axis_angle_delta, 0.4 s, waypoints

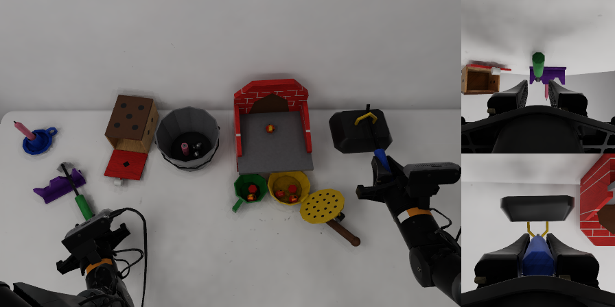R 424 -305 152, 93 5 -37, -6 100 0, 19. L 325 302 58, 75 47 -46, -54 84 -2, 31. Camera 143 -3 776, 44 0 -90, 0 -100 0

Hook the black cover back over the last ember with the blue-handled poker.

right position: 0.0 3.0 5.0; rotation: 0.14 -0.98 0.10 0.5; gripper: 0.0
left position: -0.3 -0.3 -0.3; rotation: 0.23 0.97 -0.09 1.5; gripper: 3.1
